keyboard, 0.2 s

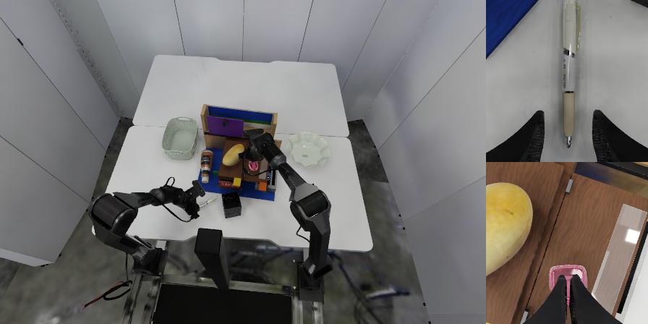R 70 870 559, -7 93 35, 98 0 20, 0. L -182 1022 397, 22 96 16, 58 0 -82, 35. Camera 1065, 2 85 52, 100 -3 0

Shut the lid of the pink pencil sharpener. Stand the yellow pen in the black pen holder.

R> d1 f11 s5 L> d3 f14 w2 x1
